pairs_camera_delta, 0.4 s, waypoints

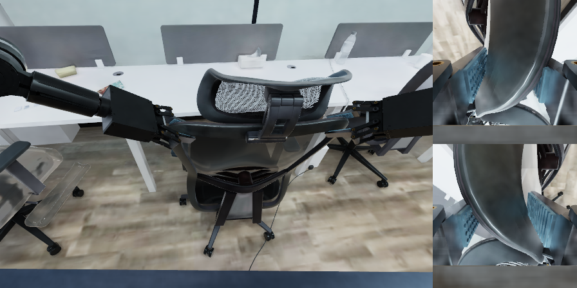R 327 -52 529, -65 9 76, -30 89 -36, 46. L -80 -32 510, 62 17 77, -31 -85 44, 39. Base. Camera 579, 2 -71 -70

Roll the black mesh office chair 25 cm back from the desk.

R: position x=-2 y=+5 z=+0 rotation rx=-1.9 ry=-0.1 rz=+0.9 grip=+39 | L: position x=+3 y=+6 z=-2 rotation rx=-1.6 ry=+0.2 rz=-1.0 grip=+46 | base forward=+0 left=+0 turn_left=+0.0
